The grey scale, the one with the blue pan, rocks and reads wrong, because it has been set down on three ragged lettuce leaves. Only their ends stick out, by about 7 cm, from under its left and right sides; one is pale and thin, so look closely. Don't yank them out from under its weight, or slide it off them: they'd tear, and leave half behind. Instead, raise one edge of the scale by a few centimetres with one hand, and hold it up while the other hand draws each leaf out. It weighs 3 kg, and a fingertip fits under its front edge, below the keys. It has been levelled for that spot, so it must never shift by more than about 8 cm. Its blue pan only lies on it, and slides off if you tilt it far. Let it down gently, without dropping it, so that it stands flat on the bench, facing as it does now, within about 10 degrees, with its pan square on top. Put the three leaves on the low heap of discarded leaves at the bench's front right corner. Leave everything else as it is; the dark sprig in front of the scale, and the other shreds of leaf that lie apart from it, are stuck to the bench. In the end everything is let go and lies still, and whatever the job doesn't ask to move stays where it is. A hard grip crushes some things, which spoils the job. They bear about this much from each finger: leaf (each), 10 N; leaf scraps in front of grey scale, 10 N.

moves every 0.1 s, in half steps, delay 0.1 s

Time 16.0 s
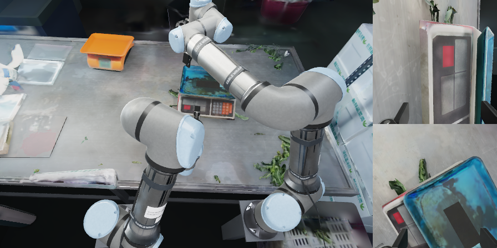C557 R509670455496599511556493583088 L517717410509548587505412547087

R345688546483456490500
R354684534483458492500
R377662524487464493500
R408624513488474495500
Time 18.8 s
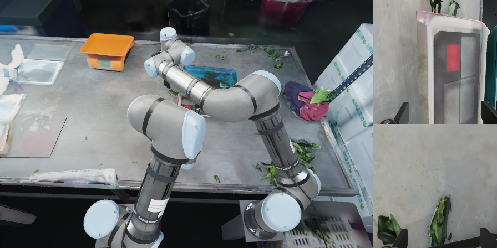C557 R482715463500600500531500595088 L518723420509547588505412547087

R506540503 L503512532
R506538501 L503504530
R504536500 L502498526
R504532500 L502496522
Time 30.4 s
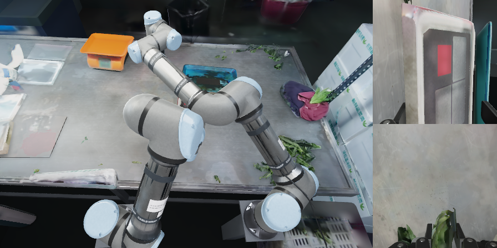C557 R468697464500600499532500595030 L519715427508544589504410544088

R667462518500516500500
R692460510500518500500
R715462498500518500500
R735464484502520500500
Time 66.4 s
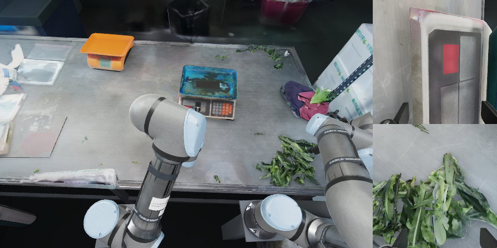C557 R649703358487598516580500561088 L518725422508548588505412548088

L497490472
L498490474
L498488476
L498488478
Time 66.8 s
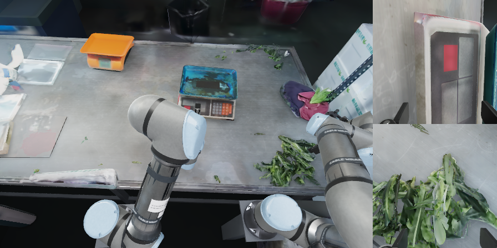C557 R649703358488598516580500561088 L518723419508548588505412547088

L498488478
L498488480
L498490482
L500492484
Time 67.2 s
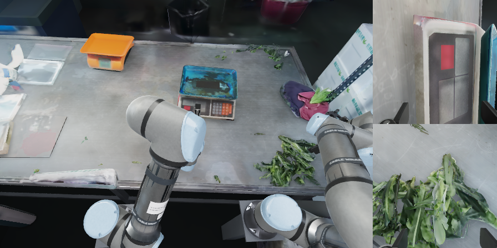C557 R649702358488598516580500561088 L518721416508548588505412547088

L500494484
L499494486
L499494486
L499496488
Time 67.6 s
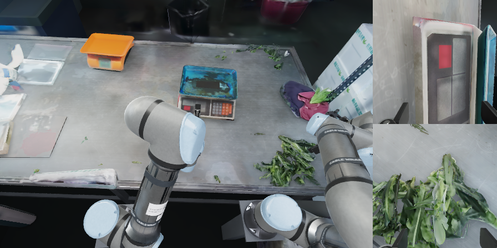C557 R649702358488598516580500561088 L518719415508548588505412547088

L499496488
L499498490
L499500490
L499500490
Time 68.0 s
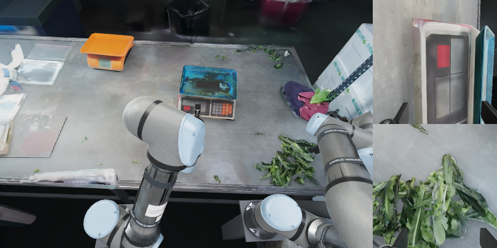C557 R649702358488598516580500561088 L518718414508548588505412547088

L499500490
L501500492
L501500492
L501500492
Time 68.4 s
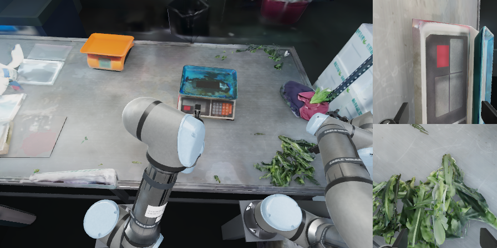C557 R649702358488598516580500561088 L518717413508548588505412547088

L499500492
L499500492
L499500492
L499500490
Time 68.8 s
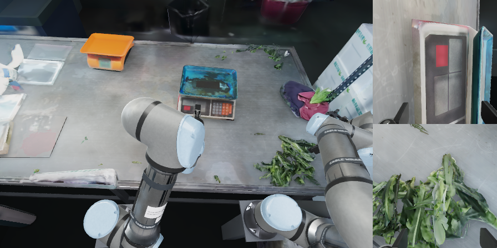C557 R649702358488598516580500561088 L518717412508548588505412547088

L501500492
L501502492
L501504494
L500504496
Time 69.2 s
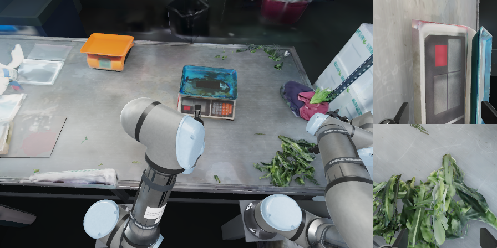C557 R649702358488598516580500561088 L517716412508548588505412547088

L500506496
L500506498
L500504498
L500504498
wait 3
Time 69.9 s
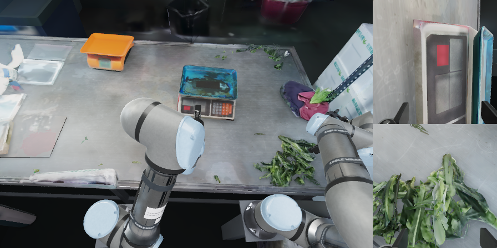C557 R649702358488598516580500561088 L518717411508548587505412548088

hold
hold
hold
hold
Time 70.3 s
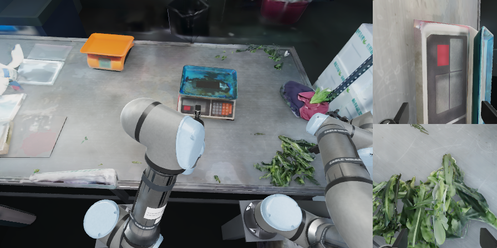C557 R649703358488598516580500561088 L518717411508548587505412548088

hold
hold
hold
hold
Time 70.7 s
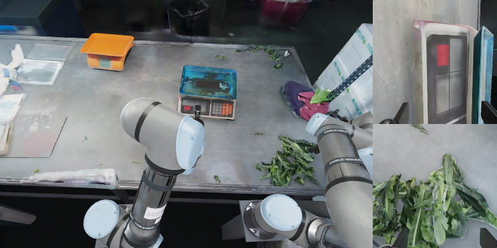C557 R649703358488598516580500561088 L518717411508548587505412548088

hold
hold
hold
hold
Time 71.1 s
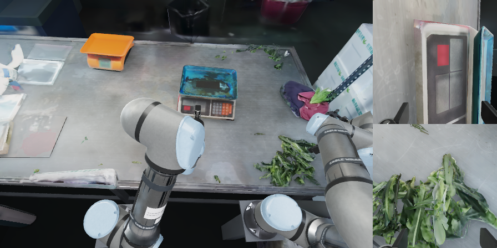C557 R649703358488598516580500561088 L518717411508548587505412548088

done
